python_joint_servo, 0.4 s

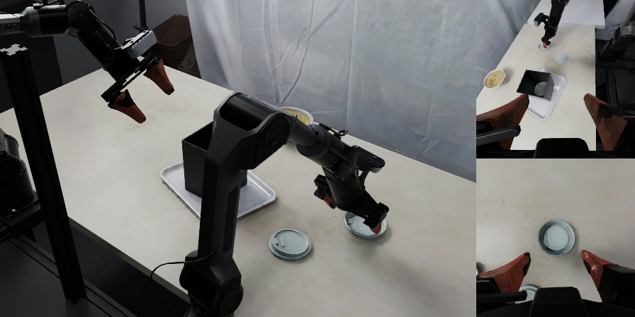R joints -8 103 -55 4 21 -4, 393 -350 65, 44 -6 -89, -13 -99 0, 99. L joints -29 73 -63 -38 57 65, 224 51 267, 22 -66 -72, -97 -21 -10, 99. Camera -454 -725 834, 63 52 -57, 63 -78 -1
right.servo_j([-0.147, 1.795, -0.958, 0.072, 0.374, -0.076])
right.gripper.move(0.099)
left.servo_j([-0.512, 1.278, -1.101, -0.656, 0.993, 1.136])
left.gripper.move(0.099)

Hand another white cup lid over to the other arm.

right.servo_j([-0.150, 1.915, -1.044, 0.084, 0.341, -0.088])
right.gripper.move(0.100)
left.gripper.move(0.100)
